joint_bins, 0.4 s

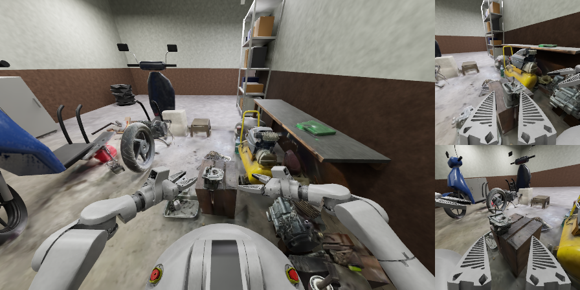R joints -73 -31 14 -129 22 -41 43, 473 -132 156, 59 68 -44, 71 -70 -11, 119. L joints 84 13 -18 -150 -9 47 -36, 458 163 207, 80 -47 -39, -50 -86 1, 65. Base. Camera 37 26 663, 84 0 -54, 0 -100 0

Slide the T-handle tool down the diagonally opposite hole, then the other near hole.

174 112 94 179 128 148 158 253 103 143 138 151 126 128 117 127 128 128 128
